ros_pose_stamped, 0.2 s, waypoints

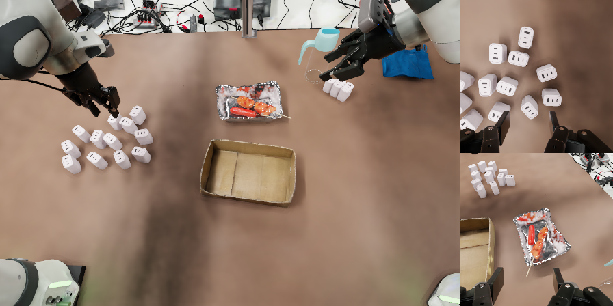R 518 -196 268, 17 64 -75, 96 -29 -3, 64. L 433 388 196, -6 -5 -100, -13 -99 5, 54. Camera 7 0 782, 46 7 -89, 4 -100 -5
right_pose: {position: {x: 0.5179, y: -0.1963, z: 0.2682}, orientation: {x: -0.755, y: -0.553, z: -0.274, w: 0.220}}
right_gripper: {position: 0.0635}
left_pose: {position: {x: 0.4329, y: 0.3880, z: 0.1959}, orientation: {x: 0.997, y: -0.067, z: -0.028, w: 0.025}}
left_gripper: {position: 0.0537}

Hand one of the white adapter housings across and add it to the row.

right_pose: {position: {x: 0.4621, y: -0.1601, z: 0.2279}, orientation: {x: -0.692, y: -0.590, z: -0.319, w: 0.267}}
right_gripper: {position: 0.0641}
left_pose: {position: {x: 0.4204, y: 0.3661, z: 0.1542}, orientation: {x: 0.997, y: -0.062, z: -0.024, w: 0.028}}
left_gripper: {position: 0.0538}
